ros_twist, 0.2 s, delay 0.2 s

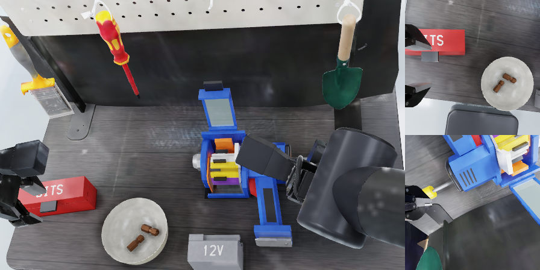R 554 -209 112, 69 2 -72, 67 -40 63, 0. L 437 291 117, 3 -18 -98, -98 -18 0, 50. Camera 154 -200 856, 49 23 -84, 12 -97 -19

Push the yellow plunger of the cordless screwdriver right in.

right_twist: {linear: {x: 0.008, y: -0.066, z: -0.051}, angular: {x: -0.33, y: -0.05, z: 0.39}}
right_gripper: {position: 0.000}
left_twist: {linear: {x: 0.000, y: 0.000, z: 0.000}, angular: {x: 0.00, y: 0.00, z: 0.00}}
left_gripper: {position: 0.050}
